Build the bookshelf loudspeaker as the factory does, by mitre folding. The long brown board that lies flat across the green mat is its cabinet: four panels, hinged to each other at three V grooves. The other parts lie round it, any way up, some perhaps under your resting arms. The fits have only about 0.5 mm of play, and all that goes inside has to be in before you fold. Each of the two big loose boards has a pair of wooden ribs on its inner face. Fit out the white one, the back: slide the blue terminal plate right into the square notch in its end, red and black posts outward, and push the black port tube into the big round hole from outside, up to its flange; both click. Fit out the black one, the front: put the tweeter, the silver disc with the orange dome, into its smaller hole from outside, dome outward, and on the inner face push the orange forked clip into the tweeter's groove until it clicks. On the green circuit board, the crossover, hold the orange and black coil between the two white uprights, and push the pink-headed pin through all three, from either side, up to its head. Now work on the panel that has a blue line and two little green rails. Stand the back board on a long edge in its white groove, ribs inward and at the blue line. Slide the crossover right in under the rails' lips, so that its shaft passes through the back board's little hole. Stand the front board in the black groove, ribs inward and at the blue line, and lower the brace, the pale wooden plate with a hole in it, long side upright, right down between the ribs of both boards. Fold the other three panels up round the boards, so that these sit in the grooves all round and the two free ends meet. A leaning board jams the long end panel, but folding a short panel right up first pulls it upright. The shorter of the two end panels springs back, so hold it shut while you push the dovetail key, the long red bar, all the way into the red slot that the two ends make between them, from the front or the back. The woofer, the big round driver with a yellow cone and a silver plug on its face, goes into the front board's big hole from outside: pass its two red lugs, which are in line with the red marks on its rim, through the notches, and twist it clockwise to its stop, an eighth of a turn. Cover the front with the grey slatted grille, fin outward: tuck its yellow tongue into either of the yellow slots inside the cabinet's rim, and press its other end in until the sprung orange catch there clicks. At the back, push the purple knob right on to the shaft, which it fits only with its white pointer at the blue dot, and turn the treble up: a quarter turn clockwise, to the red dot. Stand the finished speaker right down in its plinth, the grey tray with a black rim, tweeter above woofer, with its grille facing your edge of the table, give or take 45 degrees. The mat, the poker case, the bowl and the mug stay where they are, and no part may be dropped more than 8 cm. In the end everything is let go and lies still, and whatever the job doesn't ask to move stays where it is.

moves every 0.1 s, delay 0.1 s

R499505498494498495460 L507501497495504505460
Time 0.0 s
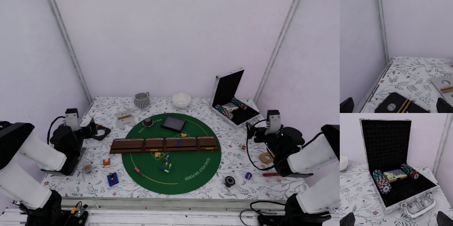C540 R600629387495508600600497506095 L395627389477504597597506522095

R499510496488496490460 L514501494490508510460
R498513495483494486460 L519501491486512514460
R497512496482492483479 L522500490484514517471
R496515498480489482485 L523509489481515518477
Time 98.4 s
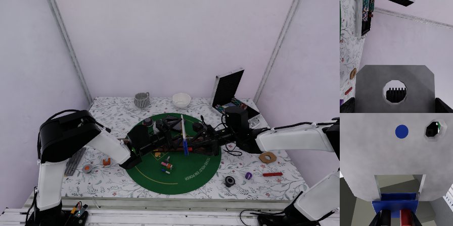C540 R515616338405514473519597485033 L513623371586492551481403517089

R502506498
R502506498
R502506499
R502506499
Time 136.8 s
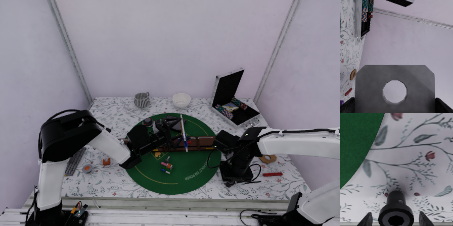C540 R559657328501600502600499499054 L512623371586491551481403516089

hold
R500500499499500500476
R500500500500500500476
R501500500500500500485
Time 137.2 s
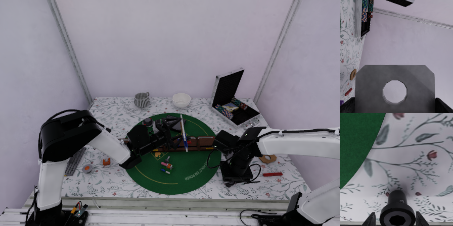C540 R559657328501600501600499499037 L512623371586491551481403516089

R501500500500500500494
R501500500500500500494
R501500500500500500494
R501500500500500500504
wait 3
R501490500 L493502503500501508490
R502481500 L487504506499502515490
R497471502501500501500 L481506507498504522490
R491461506503501504500 L475505510498505526490
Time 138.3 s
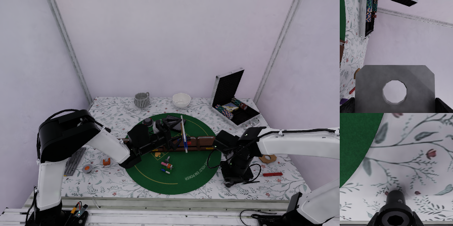C540 R559656327502600500600498499037 L512624372587499549489402518089

R477461515508502510500 L473509509497507528490
R469468519511503513500 L475518505495509530490
R472478516510502512500 L482522500494509525490
R465482520512503514500 L482519499493511524490
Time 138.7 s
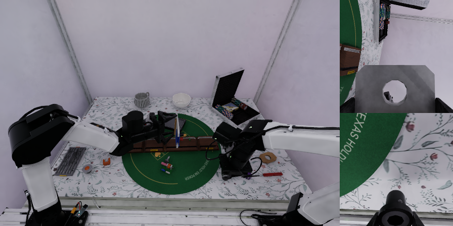C540 R554649330495600505600505498037 L505623376587516546507402519089

R457482527515503518500 L479515499492512523490
R459482526514503518500 L481509500494511519490
R455482530515503520500 L477505501493511518490
R453482532516504521500 L475506498491513518490
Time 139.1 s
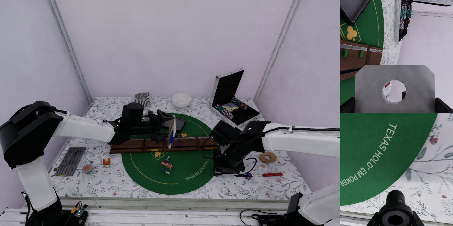C540 R545647335483597515598518497037 L500628378586536537528407525089

R459484528514503518500 L478507495491512515490
R456485528514503519500 L474506496488513514490
R455488529514503520500 L471509493486515514490
R461490525512503517500 L475507492487514512490
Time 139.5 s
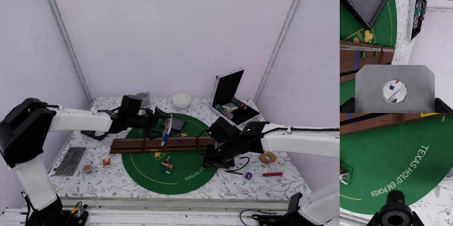C540 R534644342468591526594534497037 L494629380583549526542414529089

R459489526513503519500 L472510493484515510490
R455486528514503521500 L470520489479516510490
R460486525513502519500 L474524487479515509490
R457485526513502521500 L470523487477514507490
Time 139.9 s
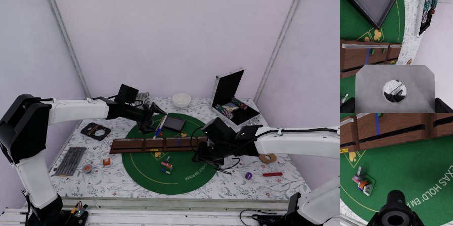C540 R526644347458584533589545498037 L488627383582555516549419532089

R454482528514502523500 L469520484475515504490
R459482525512501520500 L474514484477513502490
R455480526513501522500 L471512486476512498490
R453477527514501524500 L469511482473511495490
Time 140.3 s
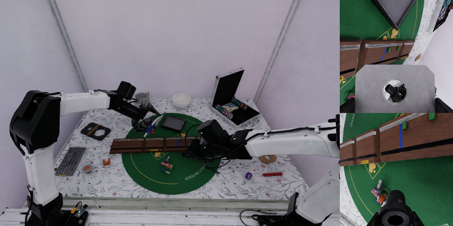C540 R517645353447575540582557501037 L481632385580560501555426539089

R458476523513501522500 L475507481476510494490
R456476524513500524500 L473506483474508491490
R454473526513500526500 L473503482473507489490
R459473523512500523500 L479499482476506488490
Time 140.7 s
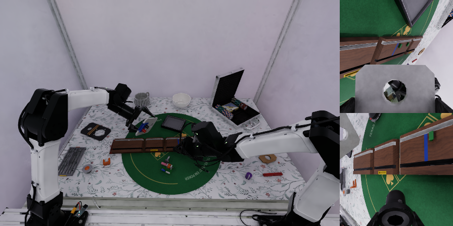C540 R507644358438563546573569505037 L474636386581557487555431547089

R456471524513500525500 L476498485475503486490
R451463526515499528500 L475496484474500484490
R454459524514499526500 L480492486477500484490
R451456526515499528500 L479492489477497483490
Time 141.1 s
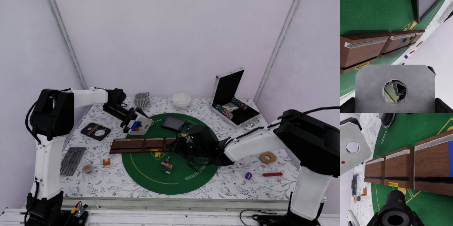C540 R497648365430550551561578508037 L466639387586546478549434557089

R449451527516499530500 L479491490476495481490
R453451524515499528500 L484488490478495482490
R456457523513498525500 L489487491482496486490
R461458519512498522500 L495485491486497489490
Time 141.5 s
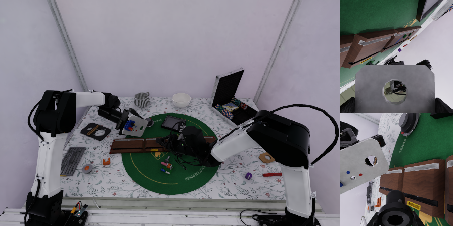C540 R487646370423536553550586513037 L461641387591535476542436565089

R463457519512498520500 L499482491488498491490
R467462517510499516500 L499483491489498492490
R473467514508499513500 L499485491489498493490
R476469512507499511500 L499486491489498494490
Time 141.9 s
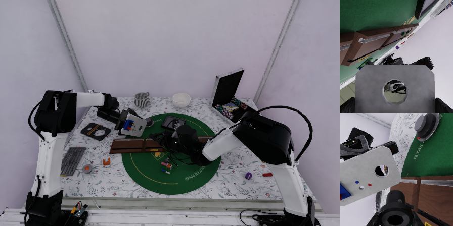C540 R479644376420525554540590518037 L461640387592531476539435566089

R480470509507499510500 L498488492489498495490
R482472507506500509500 L498490493489498496490
R483473507506500508500 L498493494491499498490
R483474507506500508500 L498496495493499499490
